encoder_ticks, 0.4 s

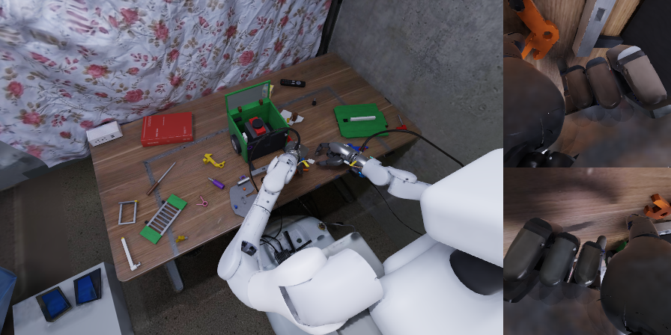R joints -91 -42 -10 -130 -24 -28 -6, 427 -191 34, 27 44 -86, -86 52 -1, 39, tips -66 -137 233, -65 -187 232, -25 -142 141, -5 -144 132, 11 -151 128. L joints 36 29 53 -105 64 -7 -32, 440 -102 23, 2 -1 -100, 86 -52 2, 45, tips -73 138 217, -76 196 221, -35 149 126, -22 154 116, -3 163 109. Camera 30 341 963, 46 -23 -86, -45 -89 0
1008,1570,1934,573,1779,1732,1978,39,-66,-137,233,-65,-187,232,-25,-142,141,-5,-144,132,11,-151,128,2458,2372,2646,851,2778,1973,1688,45,-73,138,217,-76,196,221,-35,149,126,-22,154,116,-3,163,109

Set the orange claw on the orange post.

1008,1570,1934,573,1779,1732,1978,42,-66,-138,233,-64,-187,232,-25,-142,141,-5,-144,132,11,-151,128,2461,2372,2652,868,2783,1969,1704,44,-74,138,217,-76,196,221,-35,149,126,-22,154,116,-3,163,109
